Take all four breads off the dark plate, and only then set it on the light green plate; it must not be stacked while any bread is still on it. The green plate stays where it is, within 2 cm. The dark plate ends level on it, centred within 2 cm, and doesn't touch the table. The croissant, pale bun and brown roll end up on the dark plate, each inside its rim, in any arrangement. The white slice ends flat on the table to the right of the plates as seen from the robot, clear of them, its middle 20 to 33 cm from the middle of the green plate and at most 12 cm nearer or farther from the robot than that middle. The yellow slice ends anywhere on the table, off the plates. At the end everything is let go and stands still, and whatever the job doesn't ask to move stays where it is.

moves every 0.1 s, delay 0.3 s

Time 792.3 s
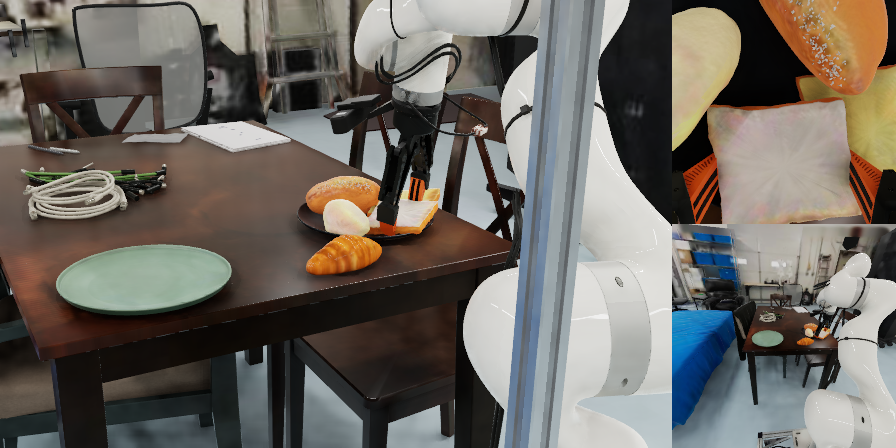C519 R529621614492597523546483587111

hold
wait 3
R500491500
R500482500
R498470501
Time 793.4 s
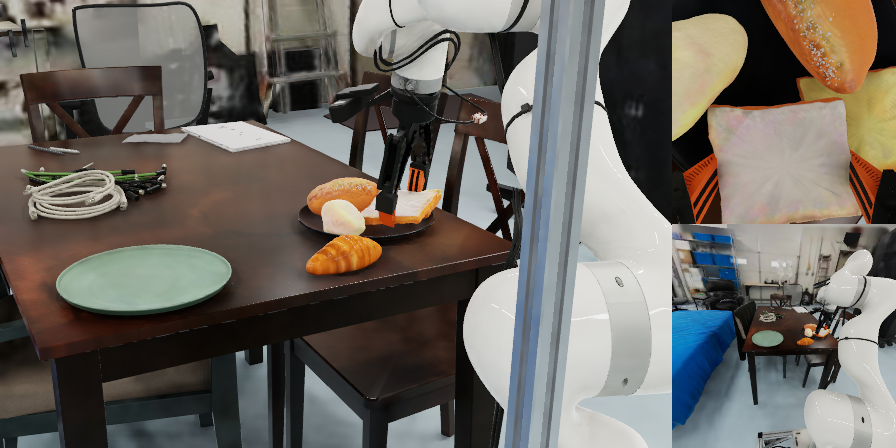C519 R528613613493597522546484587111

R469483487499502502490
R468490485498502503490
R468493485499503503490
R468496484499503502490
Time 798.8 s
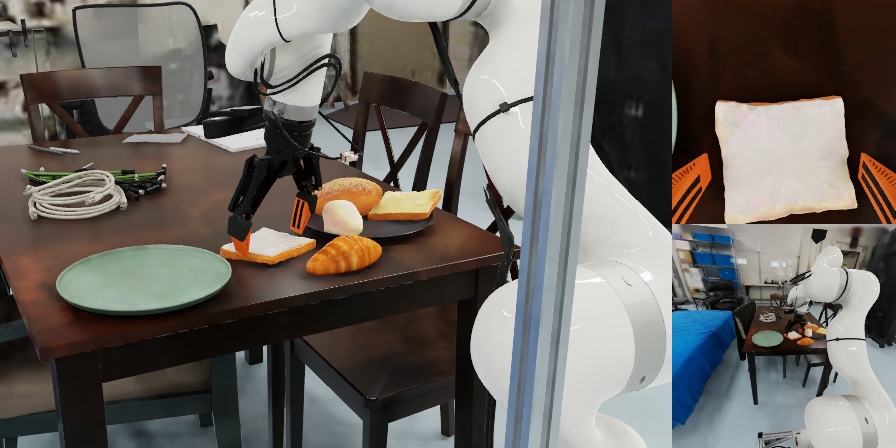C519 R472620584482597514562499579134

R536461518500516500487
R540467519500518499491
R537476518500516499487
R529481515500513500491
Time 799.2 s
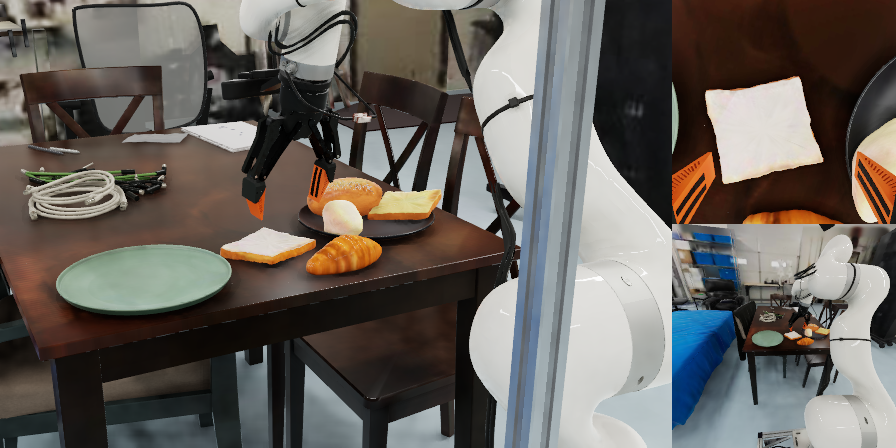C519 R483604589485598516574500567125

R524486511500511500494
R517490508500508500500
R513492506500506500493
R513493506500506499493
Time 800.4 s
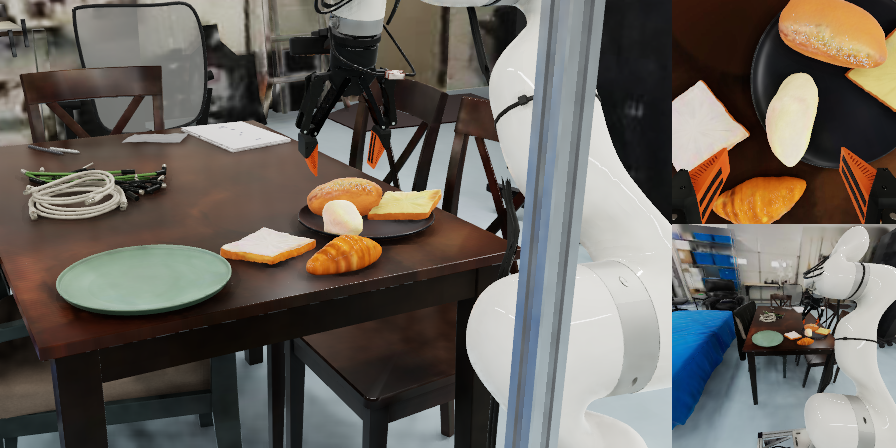C519 R503592598492598520592500540105

R504498502
R502499500
hold
hold
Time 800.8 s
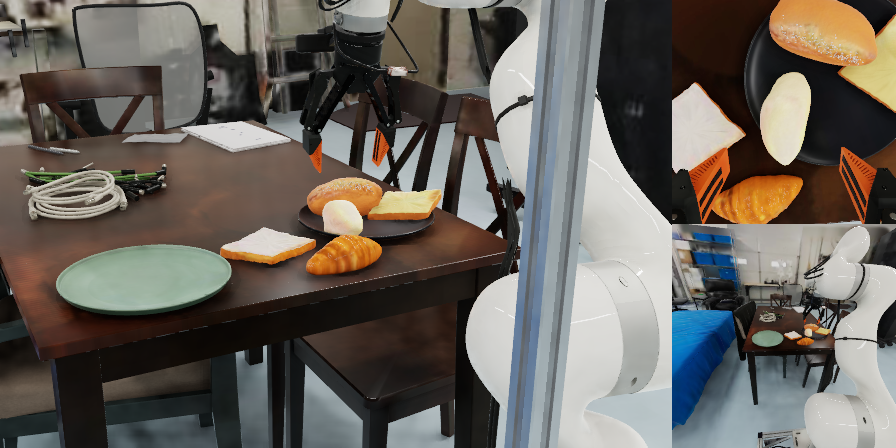C519 R505591599492598519593500537105

hold
R499509502500503499500
R498517504500507499500
R493529505500509500500
R490534506500510500500
R492535504500508500500
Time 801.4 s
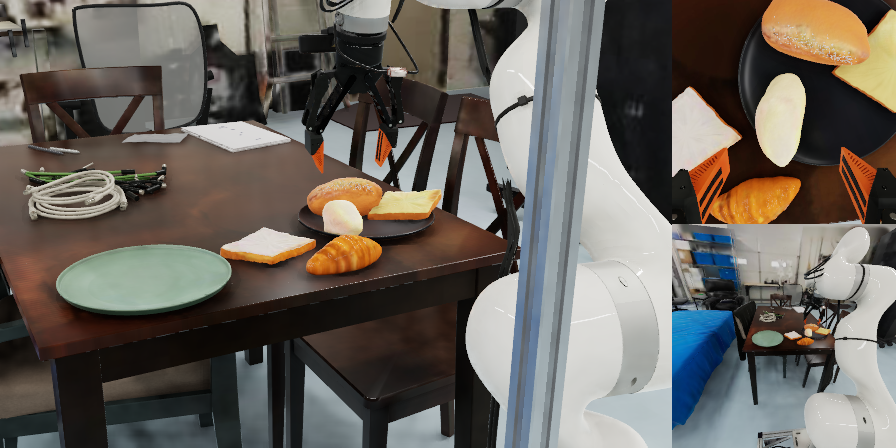C519 R506594601494598520595499531105

R493530502500504500500
R494525500499503500500
R494519500500502500500
R495516500
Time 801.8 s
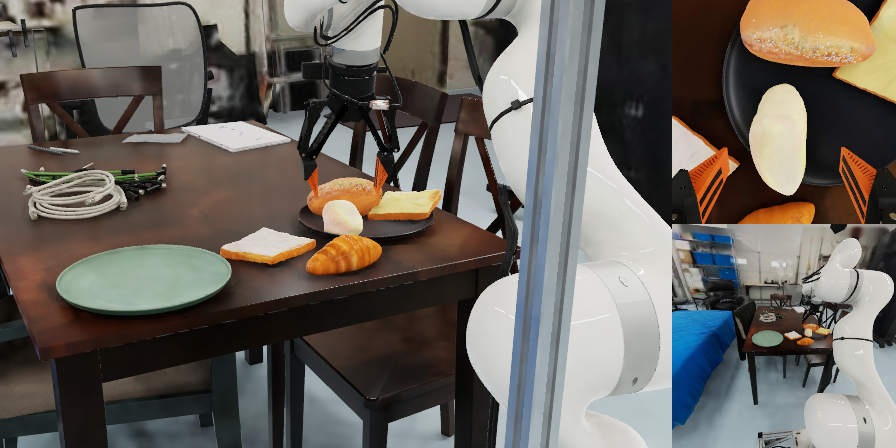C519 R504607603496598521598500519105

R495513499
R496511499499500499500
R496509499
R495507499
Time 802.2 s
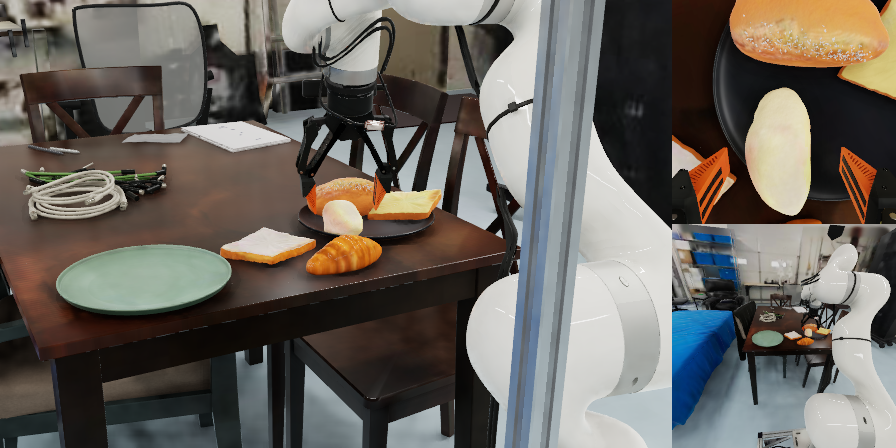C519 R504613604497598521599500517105

R495506500
R495506499
R495506499
R495506499
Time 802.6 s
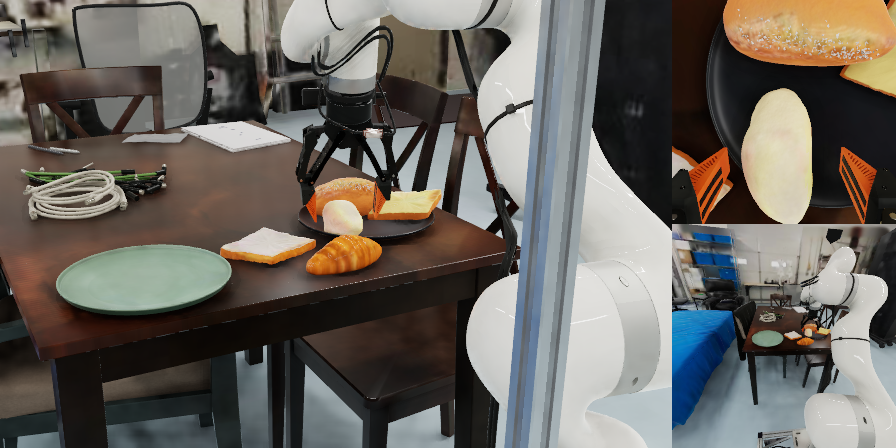C519 R504616604498598520599499517105

R496505499
R496503498500500500460
R496501499500500500460
R496500499500500500460
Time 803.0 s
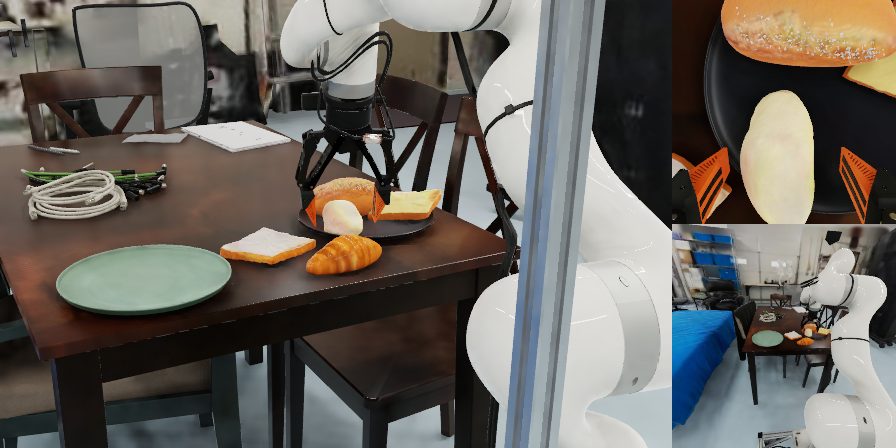C519 R504618604498598520599499517105

R495500499501499500460
R496500499500499500460
R497500498500500500460
R498500500500500500460
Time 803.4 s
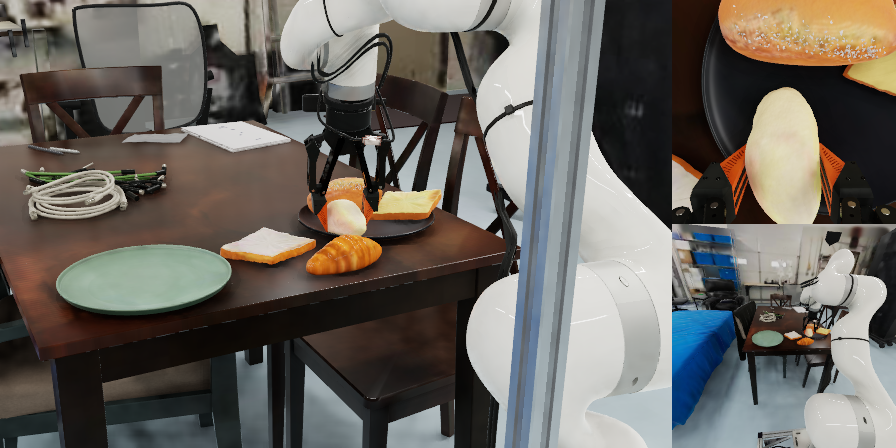C519 R504618604498598521599499516061

R499500500500500500460
hold
hold
hold
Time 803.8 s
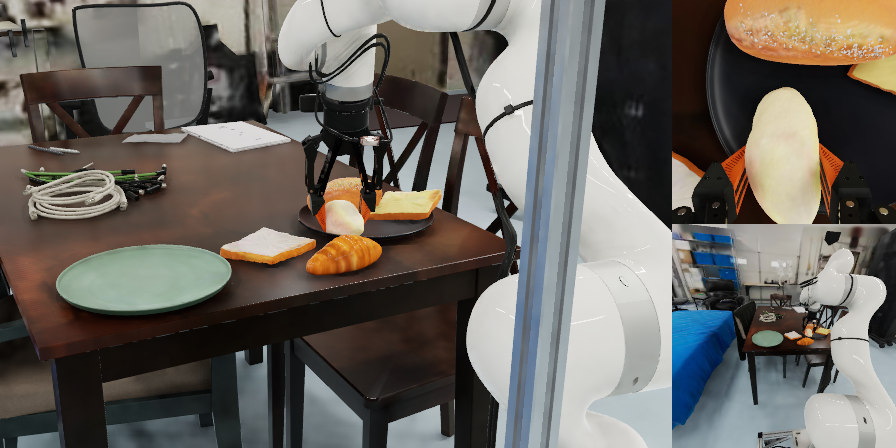C519 R503618604498598520599499516061

hold
R499491500
R498482500
R492478501501499500490
R487480501
R476487500503499499490
R468492500504498498490
R463496498503497498490
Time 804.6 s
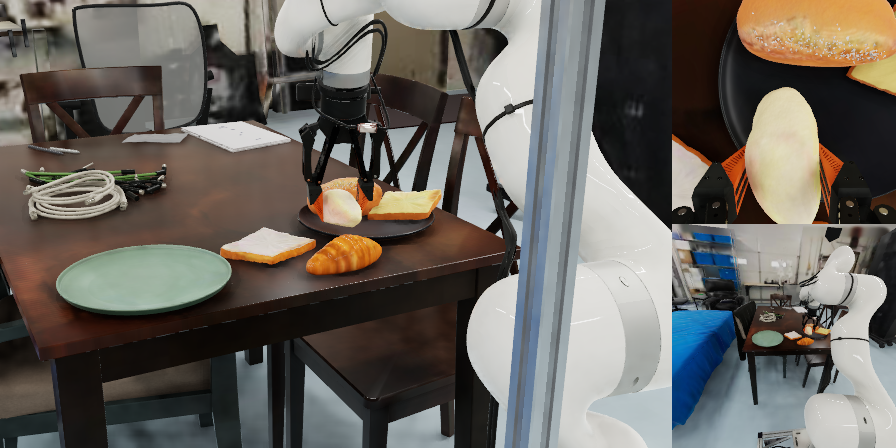C519 R500612603498598520599499517061

R464498500503498498490
R464500500503498498490
R464500499503498498490
R464500499503498498490
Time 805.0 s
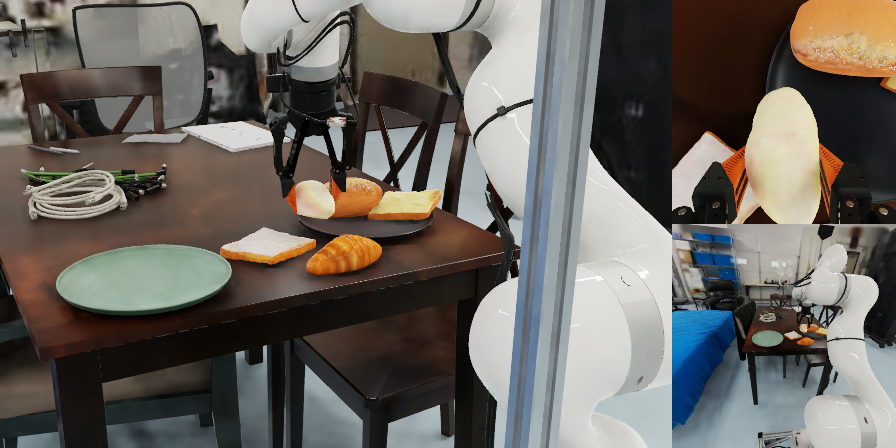C519 R487609603500597525598495520061

R463500499503497498490
R464500499503497498490
R463500499503498498490
R463500500503498498490
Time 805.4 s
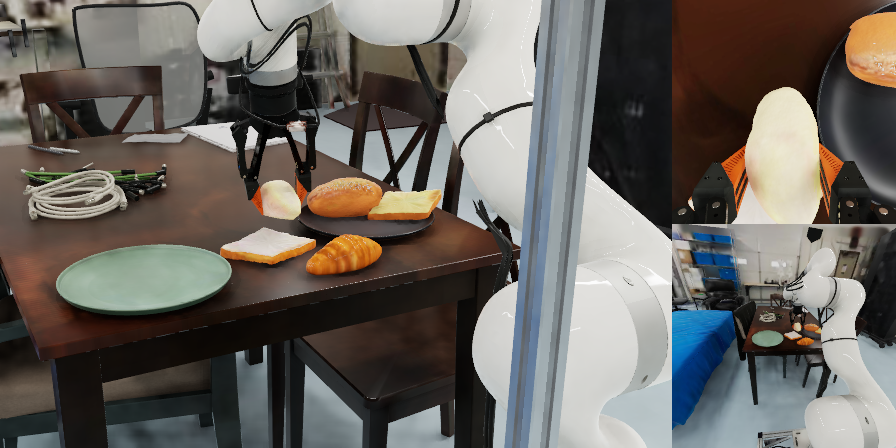C519 R472609602502596529597491523061

R463500500503498498490
R464501500503498498490
R464504500503498498490
R468505500502498498490
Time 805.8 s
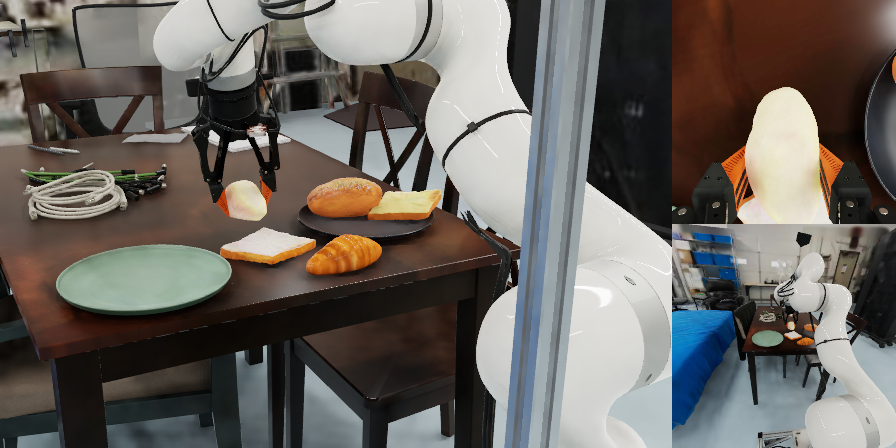C519 R457609602504594533596487525061

R478503500
R486506501502499500490
R489510501
R490514498
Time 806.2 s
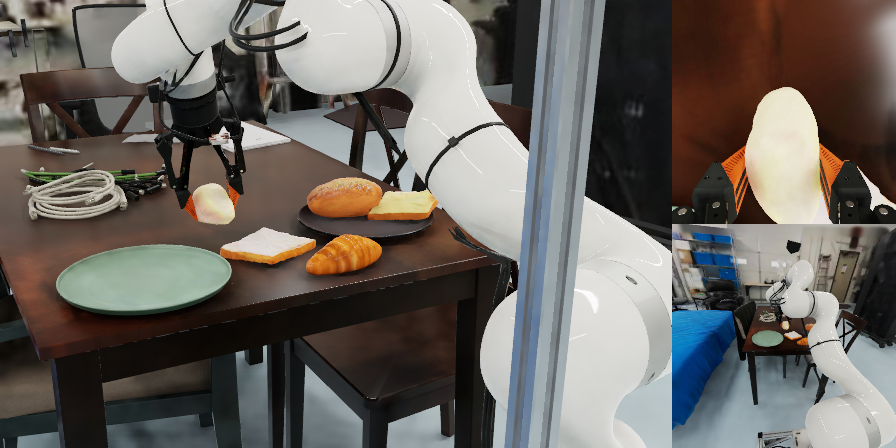C519 R445611601506593536595484527061

R495508500
R497506501
R498506501
R499508500
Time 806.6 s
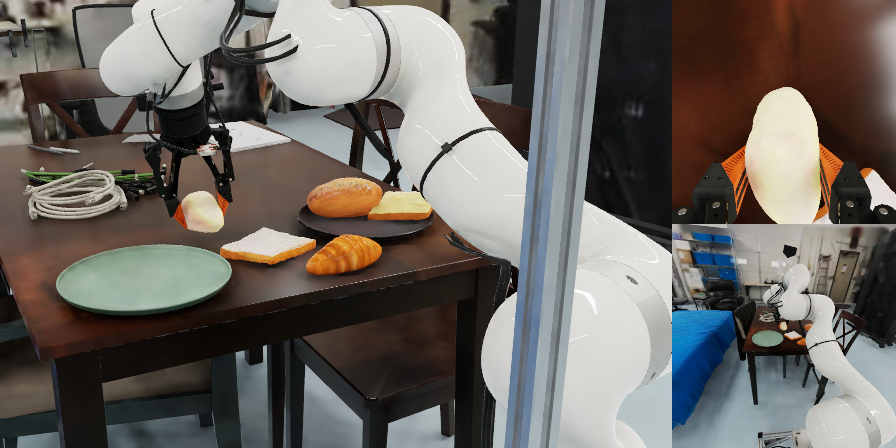C519 R441615601506593537595483527061

R500507500
R500507500
R500507500
R500507500
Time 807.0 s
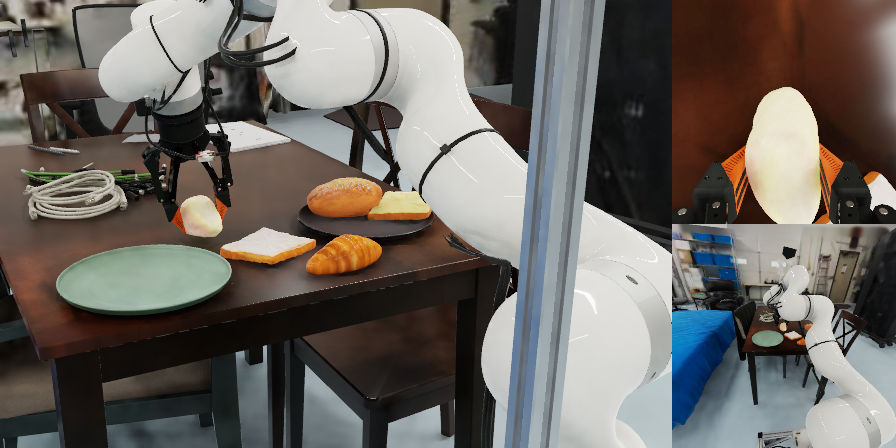C519 R441617601506593537595483527061

R500506500
R500504500
R500502500
hold
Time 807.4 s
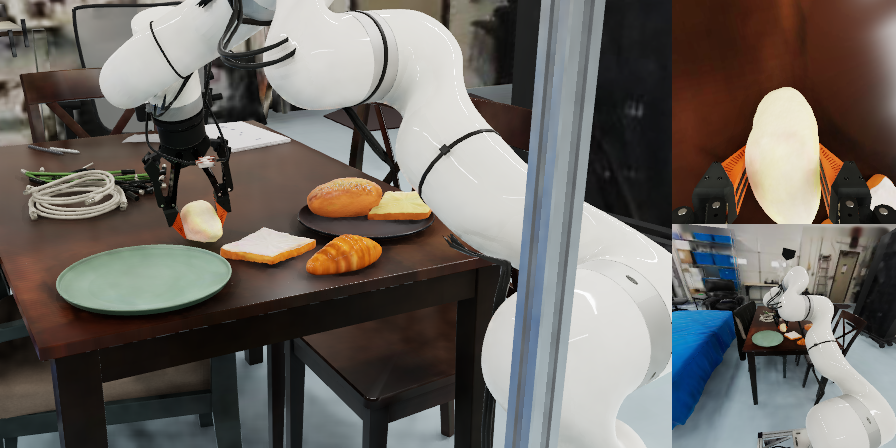C519 R441619601506593537595483527061

hold
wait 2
R499500500500500499524
R499500500500500499524
R499500500500500500520
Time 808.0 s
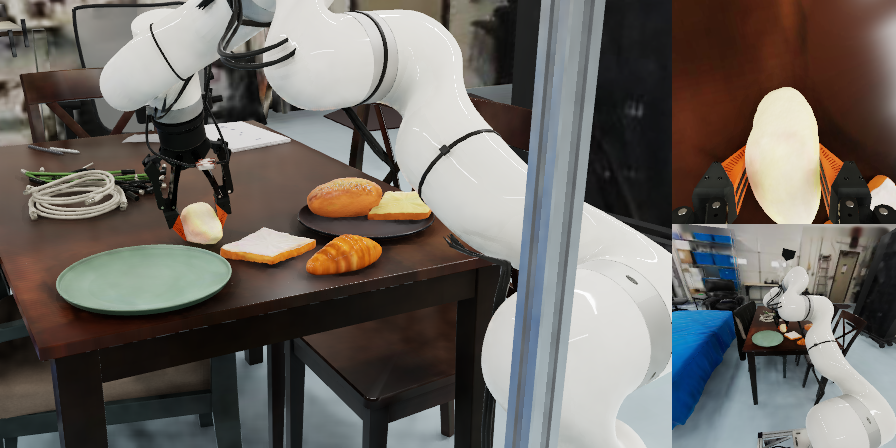C519 R441620601506593537595483527061

R501499500500500500505
hold
hold
hold
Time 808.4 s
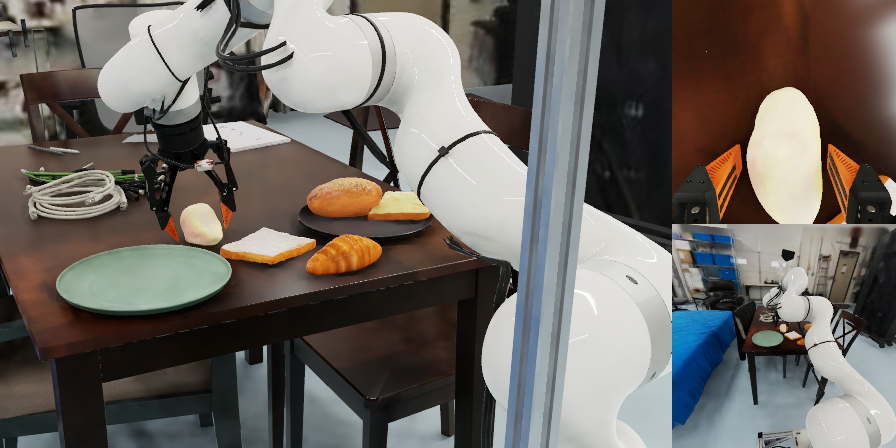C519 R441620601506593537595483528084

R500491500
R500483498
R502472499501498501500
R505465499501497502500
R516468503502494503500
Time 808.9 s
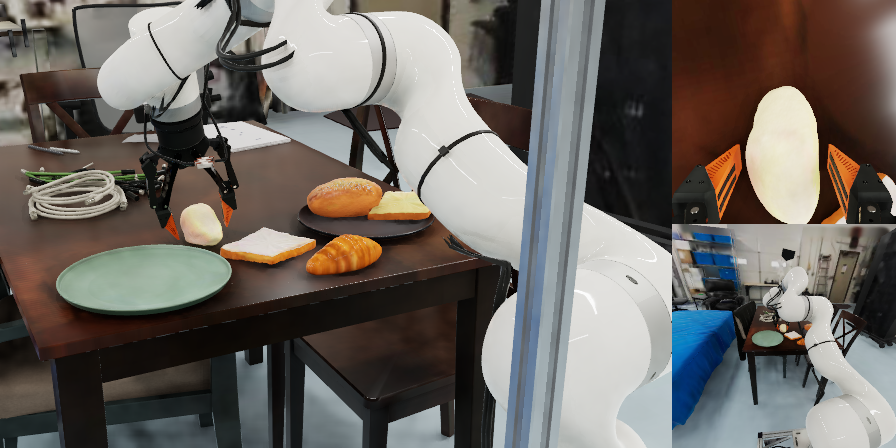C519 R441617601506593537595482527084

R527475508502491504500
R535485510502489505507
R537490511502488506507
R540496511502489506508
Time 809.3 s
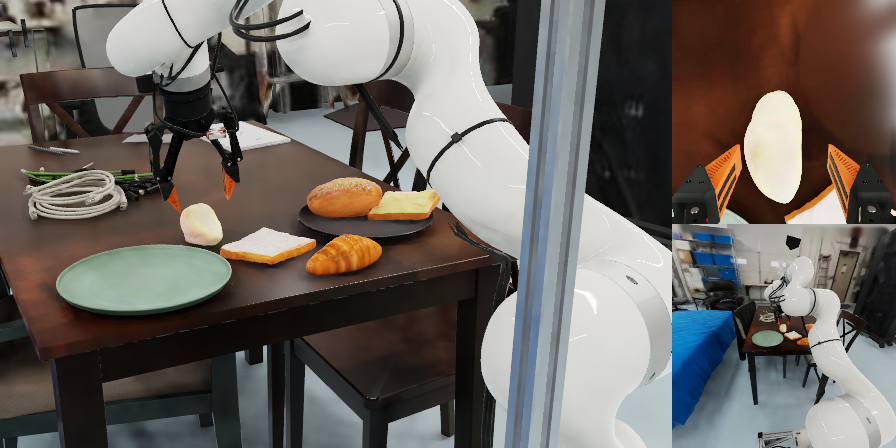C519 R445604602498592540592486536084

R539499512503489506500
R539501512502488505506
R539501512502488505500
R538500514503488506506
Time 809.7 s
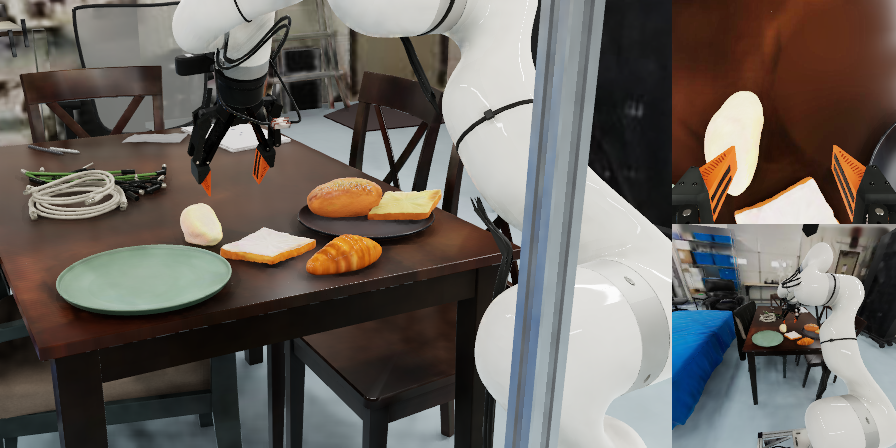C519 R458601607481589542584493553093

R539500513502488506500
R539500513502489506506
R539500513502489506500
R538500513502488506505
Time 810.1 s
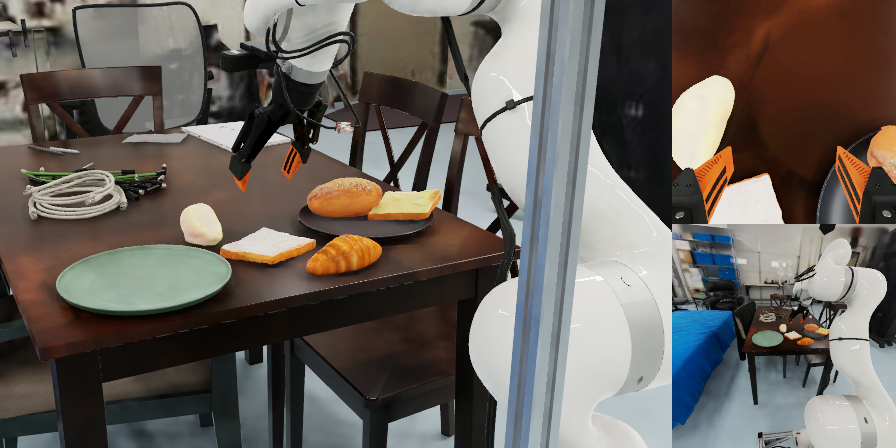C519 R471600612465585540572497569100

R538501514502488506500
R537501515502489506506
R537500515503489506500
R537499515503488506506
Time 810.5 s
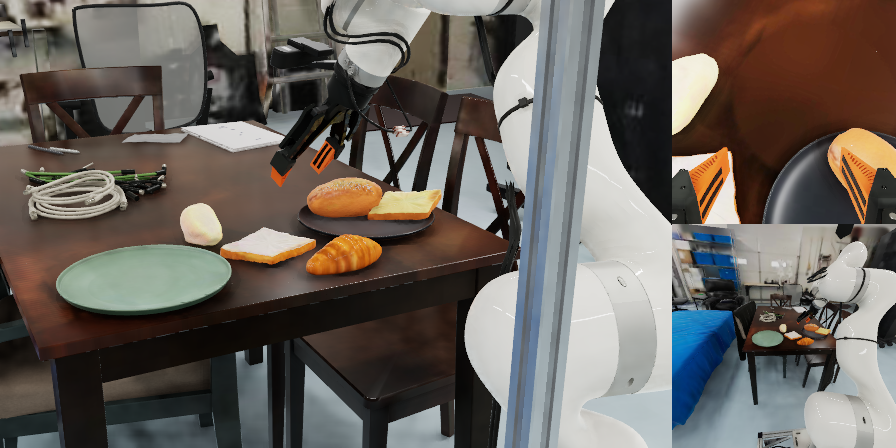C519 R485599617450580534558501582106

R537499515502488506500
R537499516503488506506
R537499516503488506500
R523499511501493504500
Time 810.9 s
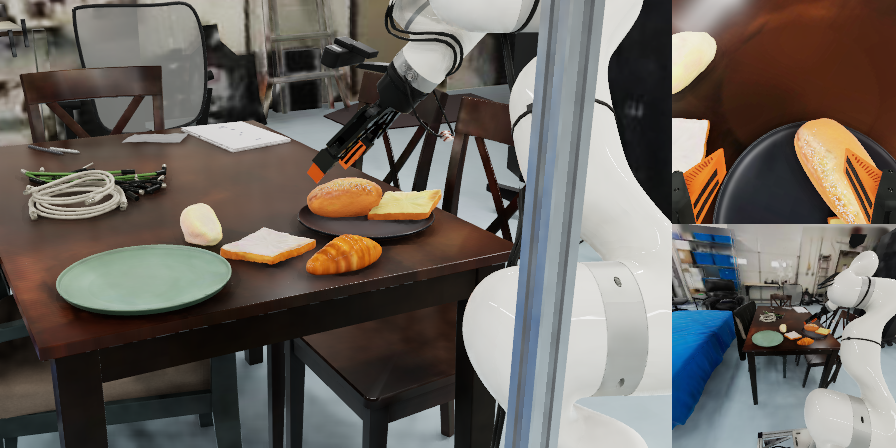C519 R498599622438574526541502591113

R520499511502495503500
R521497509502492504500
R526501510502493504500
R516501507502496502500
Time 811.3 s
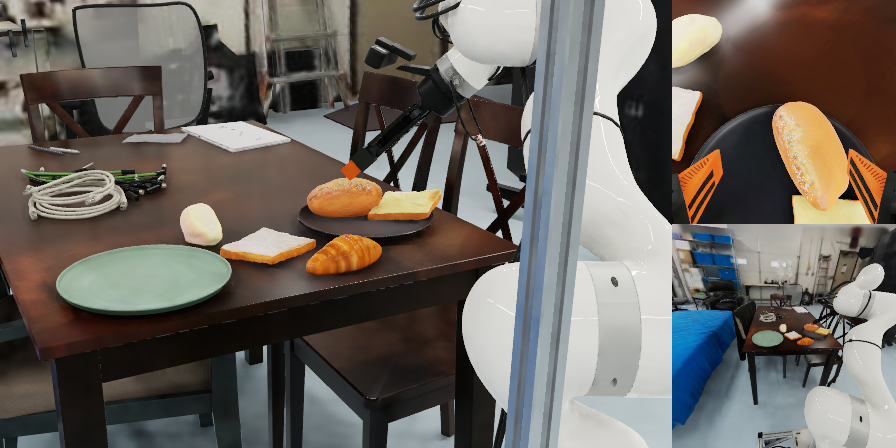C519 R507598626430568519528501596116

R512499506501497502506
R512499505501496502506
R515501506501497501500
R512500505501497501500
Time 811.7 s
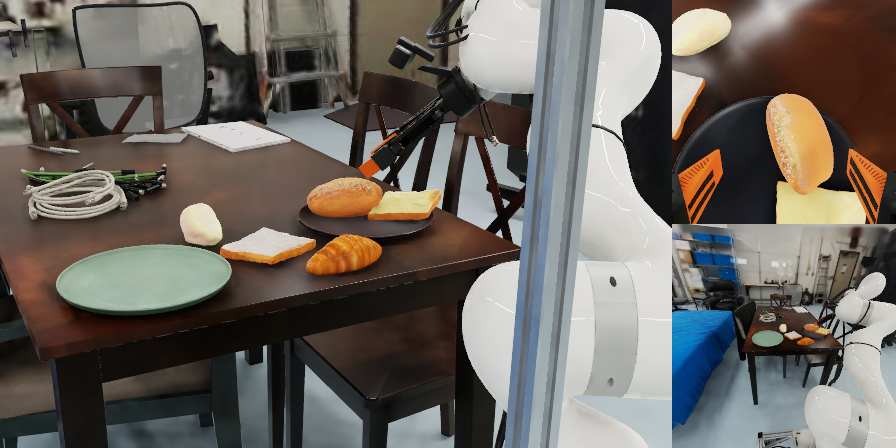C519 R514597628425565514520501598118

R510499504
R509501504501498501500
R508500503
R509502503501499501500
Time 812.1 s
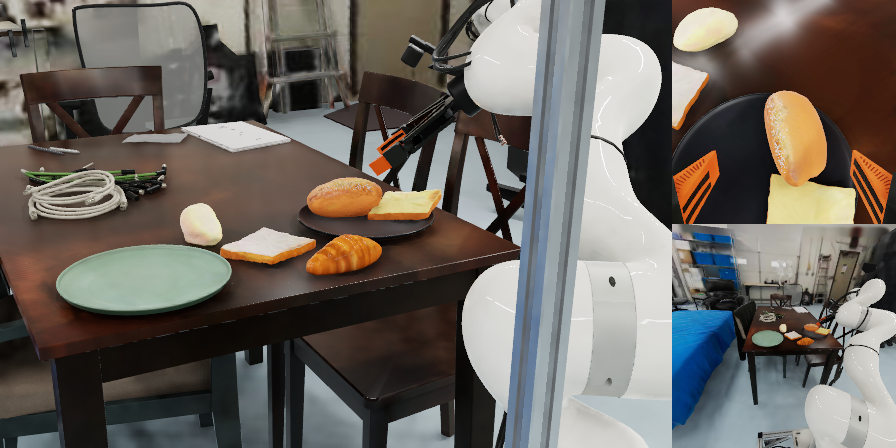C519 R517598630423563512515500599122

R509500502500498501500
R508500502
R505501503
R504500501
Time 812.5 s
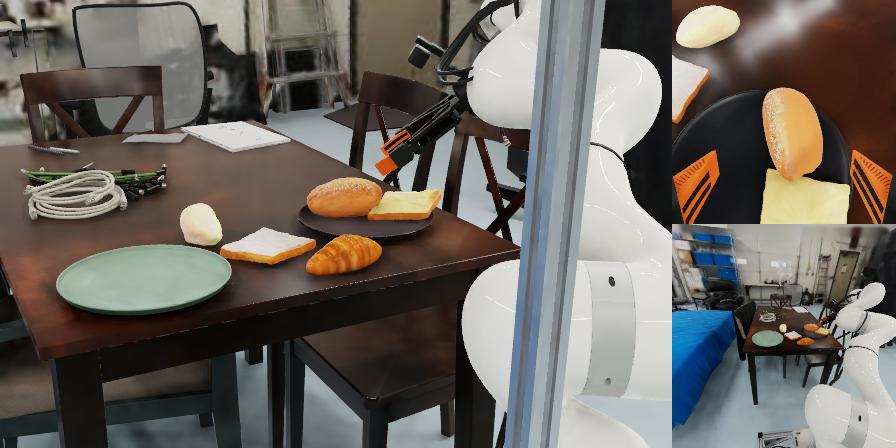C519 R519597630422562509512500599122

R504501500
R503501500
R503501500
R503501500
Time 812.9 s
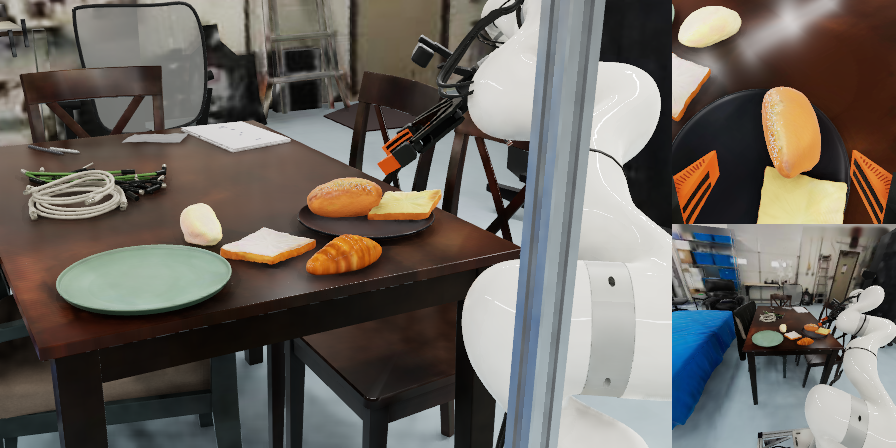C519 R520597631422562509512500599122

R502501500
hold
hold
hold
R492503502
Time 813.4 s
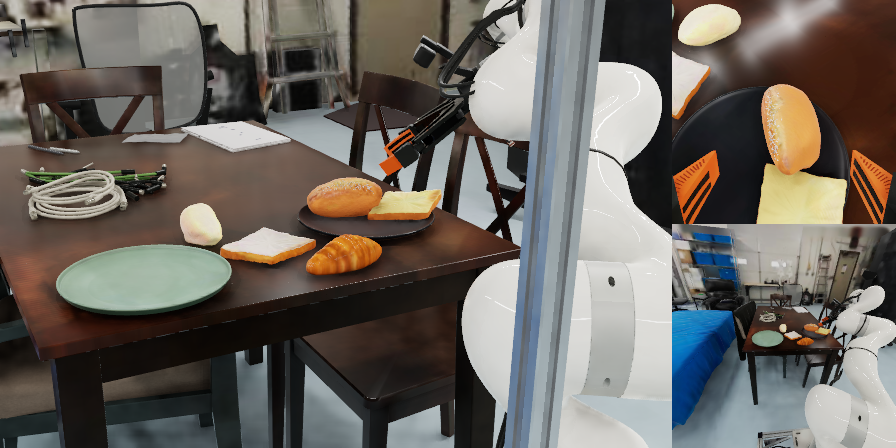C519 R521598631422562509512500599122

R484506503
R471510505
R463511506
R464516506501500500500
R470516505
R479512501
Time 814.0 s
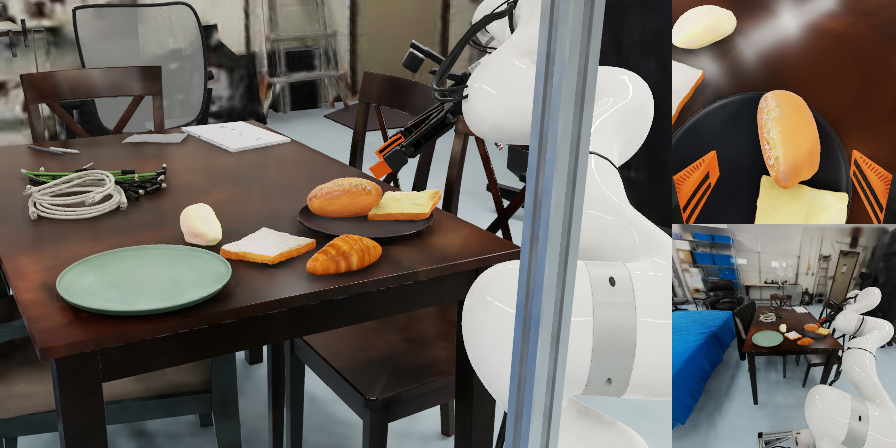C519 R513602633422562510513500599122

R485513501
R489515501
R490515500
R491512500
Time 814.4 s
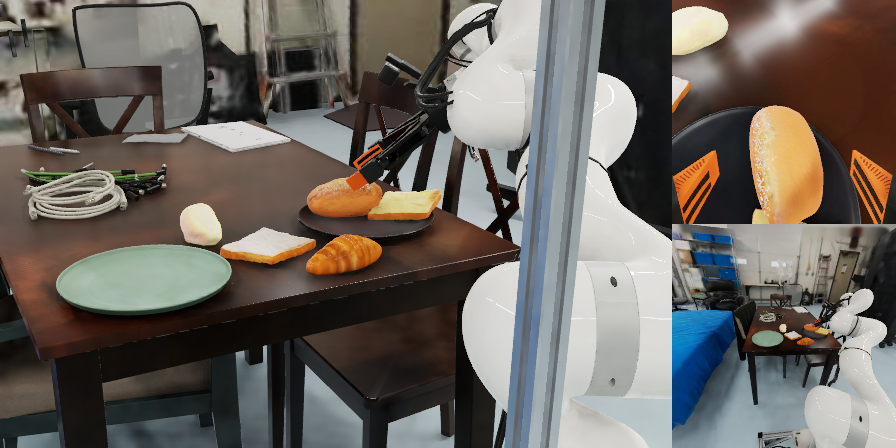C519 R505607635422562511513499599122

R491509500
R492508500
R493506500
R493505500
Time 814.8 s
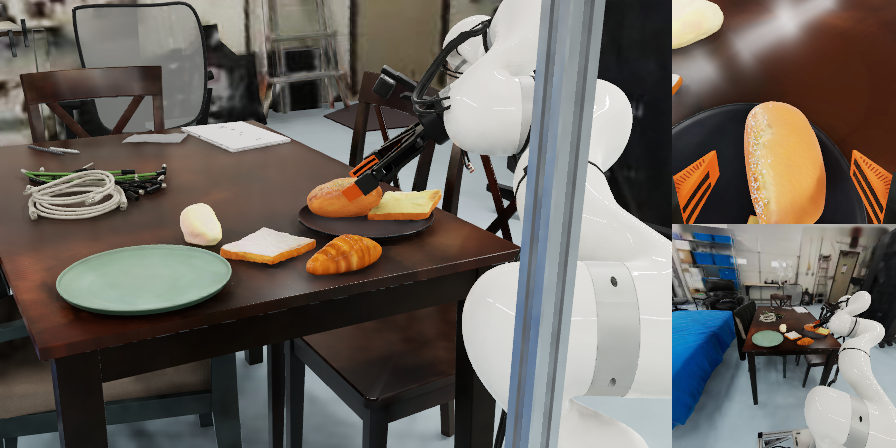C519 R504612635422562511513499599122

R492504500
R492505500
R493505500
R494503500500500501460
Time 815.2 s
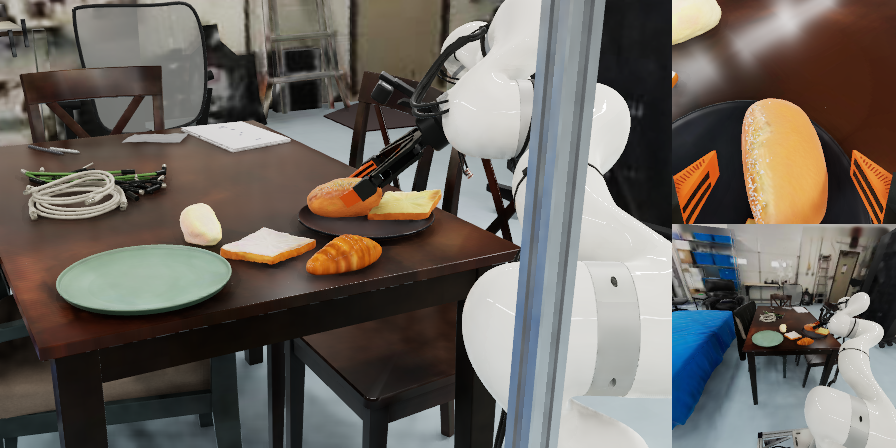C519 R503614635422562511513499599122

R494500500500500501460
R495500499500500500460
R496499499500500500460
R496499499500499500460
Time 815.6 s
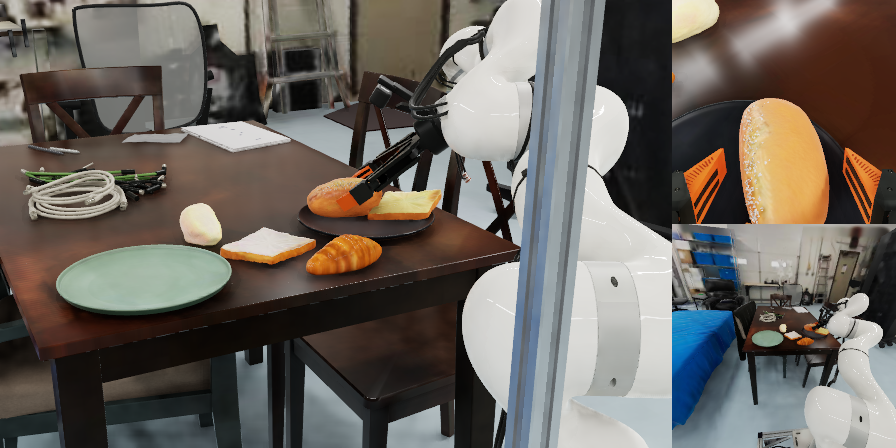C519 R502616635422562511513500599091

R496499500500499500460
R498500500500500500460
R499500499500500500460
hold
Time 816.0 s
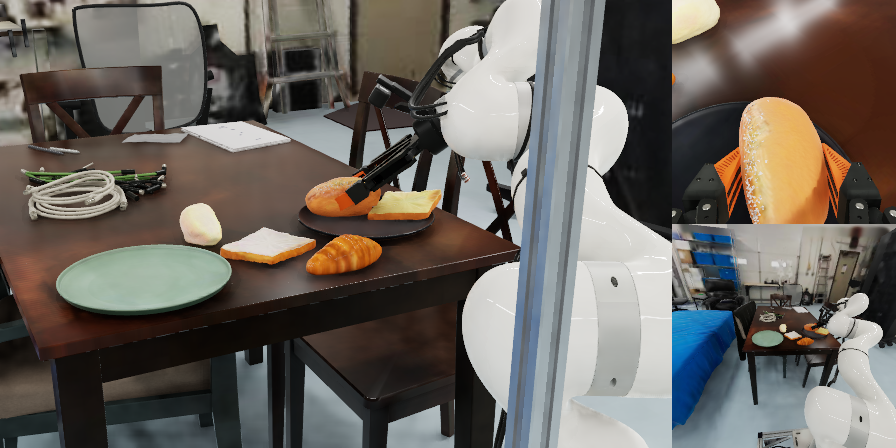C519 R501616636422562510513500599072

hold
hold
hold
hold
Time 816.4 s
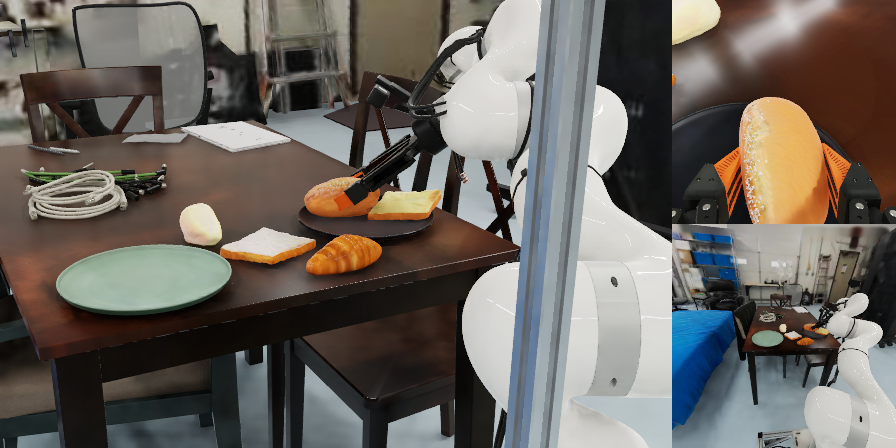C519 R501616635422562511513500599072

R499491500
R499482499
R494479498500503500490
R489481497500505500490
R477488493498508499490
R469495493497511499490
R464496490497511500490
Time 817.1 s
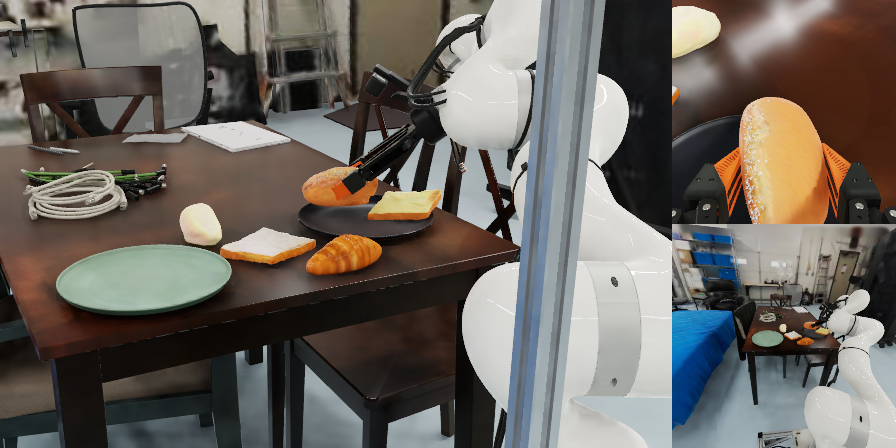C519 R499608635422562513517500599071

R466500490497511500490
R466501490497512499490
R466502490497512499490
R466500490497512500490
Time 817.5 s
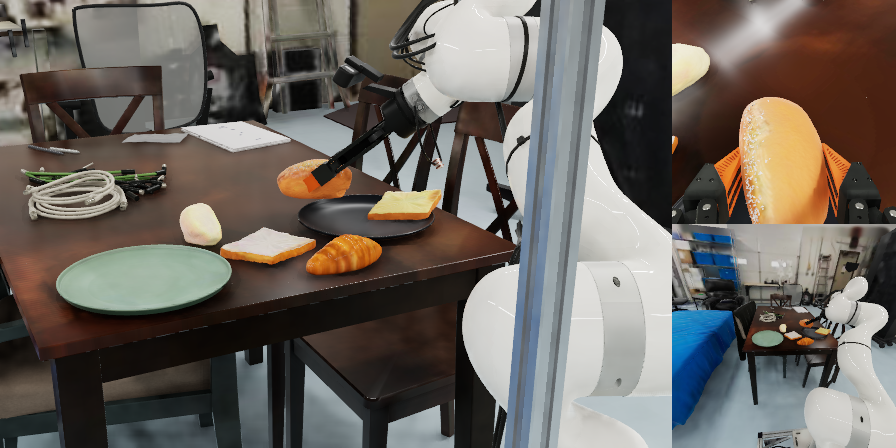C519 R485606633426563524533503594071

R466502490497512500490
R466502490497512499490
R468505491497510499490
R473507493498509500490
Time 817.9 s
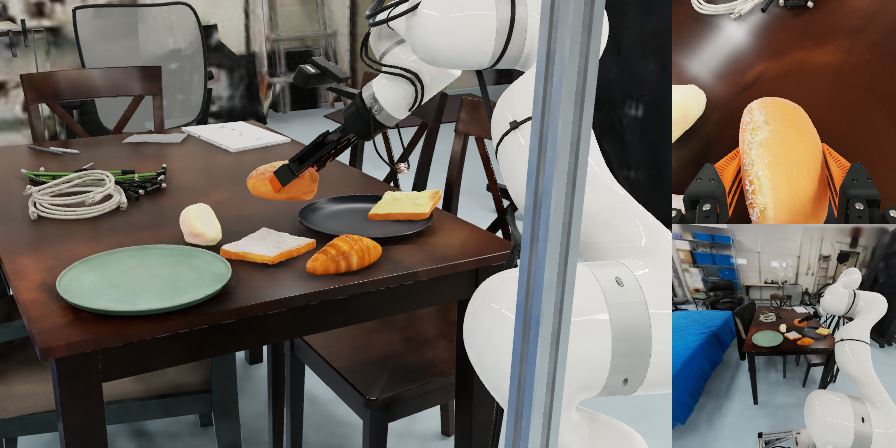C519 R471607631432564535550506586071

R481508495498507500490
R488511495499504499490
R493511498500503499490
R495512498
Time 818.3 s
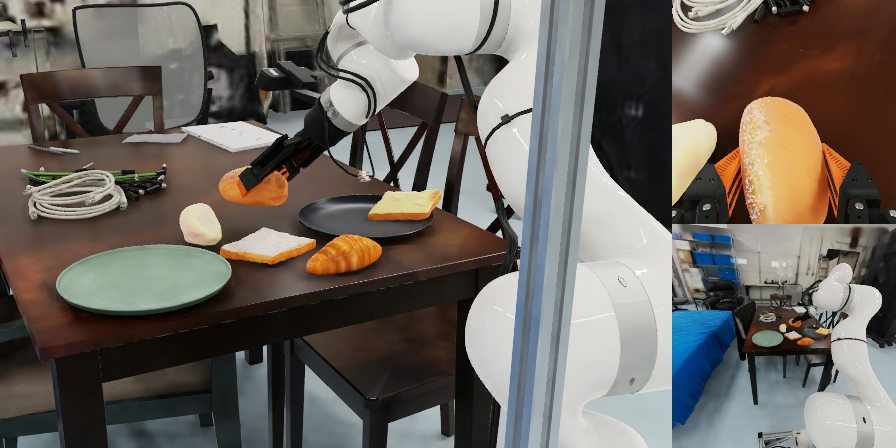C519 R460609628437566541561509579071

R497510499499501500490
R499509499
R500507500
R500506500
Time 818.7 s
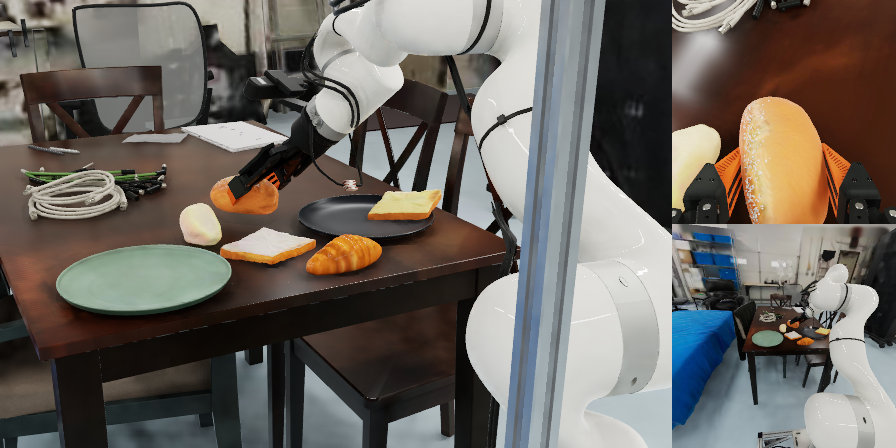C519 R457613627439566543563508577071

R501507500
R501507499
R501507499
R501505500
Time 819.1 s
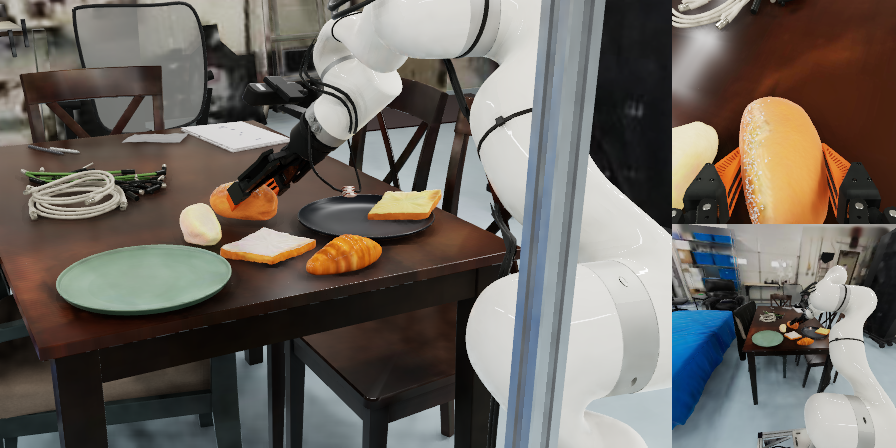C519 R457615627439566543563509577071

R501503500
hold
hold
hold
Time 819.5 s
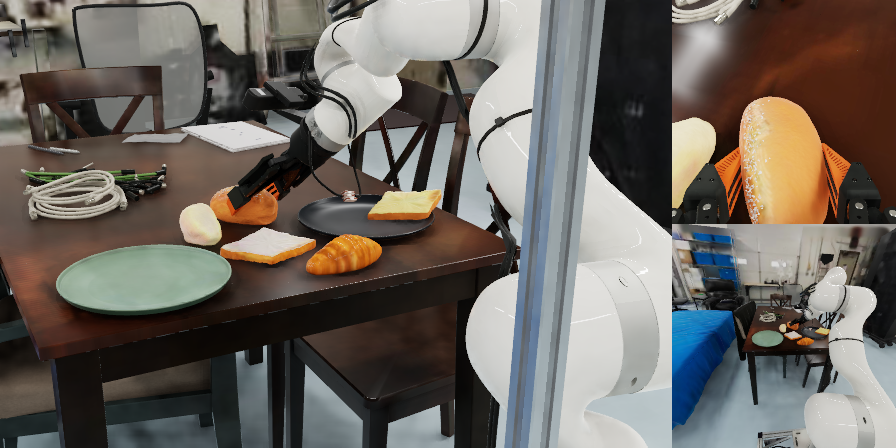C519 R457617627439566543563509577071

R501500500500501500524
R501500500500500500524
R500500500500500500520
hold
hold
